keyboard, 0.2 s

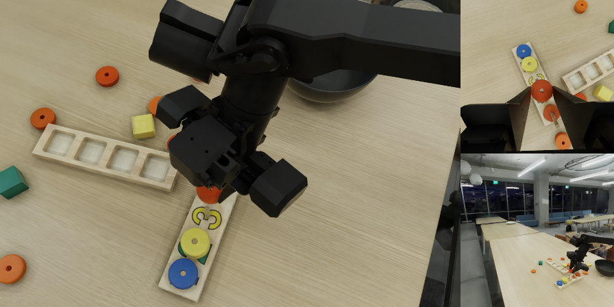R -24 473 191, -29 91 -31, -72 0 69, 33. Camera 549, -1 89 45, 100 1 0

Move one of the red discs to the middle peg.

> a1 f1 s4 q1 x6
